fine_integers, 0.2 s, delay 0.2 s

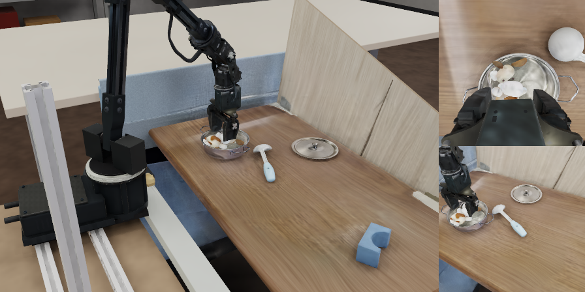R 247 139 44, 1 0 -100, 8 -100 0, 52. Camera -90 -612 448, 35 81 -47, 91 -40 0
24744,13948,4366,-31368,-1212,-115,5160

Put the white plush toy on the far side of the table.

24603,13920,2974,-31382,-1190,-14,5160
